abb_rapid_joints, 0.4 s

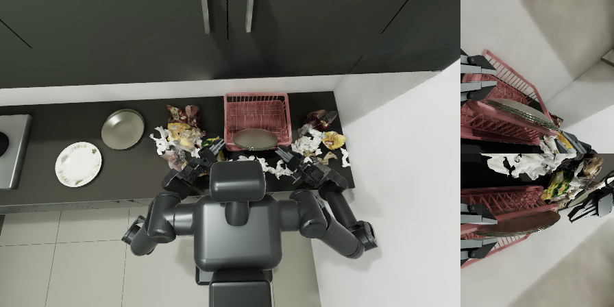R joints 38 -46 -8 -107 23 -39 4, 331 -238 146, 71 69 -12, 44 -31 84, 22. L joints 23 33 -20 -125 -23 -4 -9, 368 55 179, 73 -68 -8, -55 -51 -66, 12. Camera -28 18 1238, 30 -1 -95, -3 -100 0
T_ROB_R: MoveAbsJ [38.5,-45.5,-8.1,-106.6,23.2,-39.1,4.0], vmax, fine, tool0;
T_ROB_R: g_MoveTo 22.1;
T_ROB_L: MoveAbsJ [22.9,33.4,-20.0,-125.4,-22.5,-3.8,-9.1], vmax, fine, tool0;
T_ROB_L: g_MoveTo 11.6;

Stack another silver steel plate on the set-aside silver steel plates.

T_ROB_R: g_MoveTo 21.8;
T_ROB_L: MoveAbsJ [18.1,33.6,-28.8,-121.3,-40.8,-5.7,-6.4], vmax, fine, tool0;
T_ROB_L: g_MoveTo 12.2;
